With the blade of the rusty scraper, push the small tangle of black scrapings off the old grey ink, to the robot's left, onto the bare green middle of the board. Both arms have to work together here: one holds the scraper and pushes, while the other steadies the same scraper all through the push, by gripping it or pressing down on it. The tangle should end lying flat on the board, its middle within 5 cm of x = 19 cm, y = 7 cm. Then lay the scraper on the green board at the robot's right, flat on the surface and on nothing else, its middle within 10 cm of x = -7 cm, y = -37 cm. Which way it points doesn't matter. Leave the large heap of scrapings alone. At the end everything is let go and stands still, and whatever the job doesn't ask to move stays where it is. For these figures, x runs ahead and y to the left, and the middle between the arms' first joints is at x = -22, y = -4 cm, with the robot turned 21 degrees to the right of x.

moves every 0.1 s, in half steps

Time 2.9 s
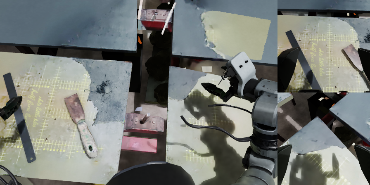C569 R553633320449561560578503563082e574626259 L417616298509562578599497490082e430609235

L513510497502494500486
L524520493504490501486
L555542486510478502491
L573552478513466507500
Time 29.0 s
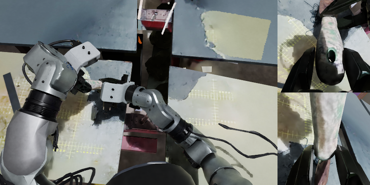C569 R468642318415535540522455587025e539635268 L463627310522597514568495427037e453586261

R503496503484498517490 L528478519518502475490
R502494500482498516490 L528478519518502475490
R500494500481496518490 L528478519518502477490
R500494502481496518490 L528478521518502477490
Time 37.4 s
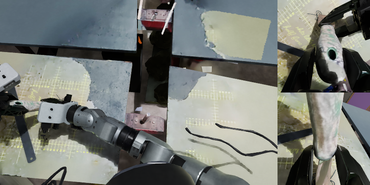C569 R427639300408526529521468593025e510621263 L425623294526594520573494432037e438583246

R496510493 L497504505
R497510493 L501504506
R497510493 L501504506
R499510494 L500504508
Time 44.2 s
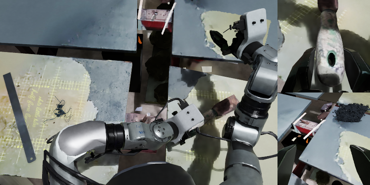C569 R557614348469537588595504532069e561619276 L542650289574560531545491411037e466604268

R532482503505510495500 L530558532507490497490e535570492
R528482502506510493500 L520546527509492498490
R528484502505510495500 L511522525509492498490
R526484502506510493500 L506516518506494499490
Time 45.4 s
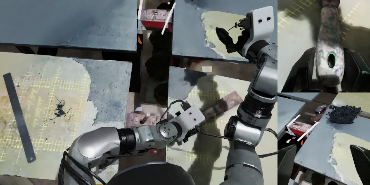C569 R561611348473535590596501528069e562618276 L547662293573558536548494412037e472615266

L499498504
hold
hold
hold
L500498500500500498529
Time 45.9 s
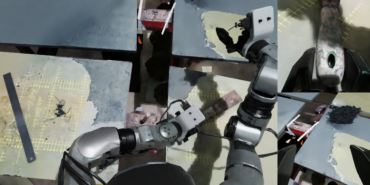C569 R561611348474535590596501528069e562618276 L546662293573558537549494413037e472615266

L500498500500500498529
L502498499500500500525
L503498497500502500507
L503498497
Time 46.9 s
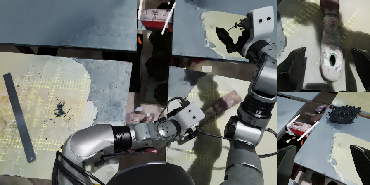C569 R561611348474535590596501528069e562618276 L543653294572558538549496413064e468611267

L446394483
L446404477e431462486
L455434483e446486483
L470452489
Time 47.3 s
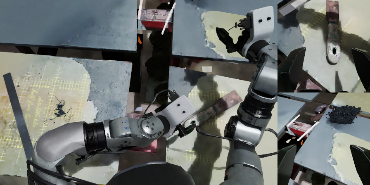C569 R561611348474535590596501528069e562618276 L534638292572558538550495413064e457603265

L487476493
L495490497
L498496500
L498498501
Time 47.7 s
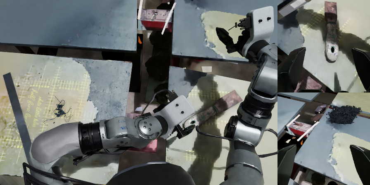C569 R561611348474535590596501528069e562618276 L533637291573558537549494413064e456602265

L498498501
hold
hold
hold
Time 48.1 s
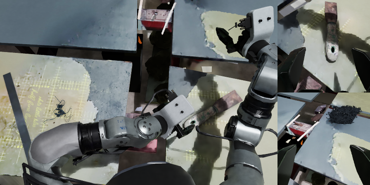C569 R561611348474535590596501528069e562618276 L533636291573558537549494413064e455602265

hold
hold
hold
hold
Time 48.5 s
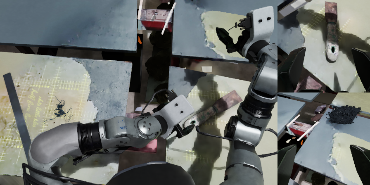C569 R561611348474535590596501528069e562618276 L533636291573558537549494413064e455602265

hold
hold
hold
hold
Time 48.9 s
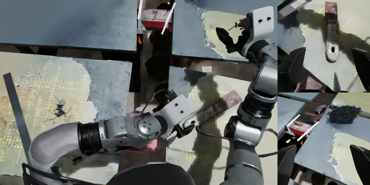C569 R561611348474535590596501528069e562618276 L533636291573558537549494413064e455602265

done
